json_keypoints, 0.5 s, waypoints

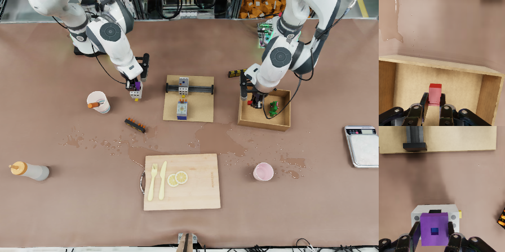R 311 -241 109, 0 -1 -100, 100 -5 0, 40. L 393 322 81, 0 0 -100, -100 4 0, 17. Camera 860 27 1056, -34 -1 -94, 0 100 -1
{"right": {"points": [310.7, -240.5, 228.9, 280.5, -239.6, 108.9, 340.6, -242.6, 108.9]}, "left": {"points": [392.8, 321.8, 200.8, 375.0, 322.4, 80.7, 411.7, 320.9, 80.9]}}

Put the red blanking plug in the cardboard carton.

{"right": {"points": [310.8, -240.4, 228.8, 300.4, -240.5, 108.8, 320.9, -241.5, 108.8]}, "left": {"points": [390.9, 329.0, 152.3, 381.2, 328.8, 32.3, 401.6, 328.2, 32.3]}}
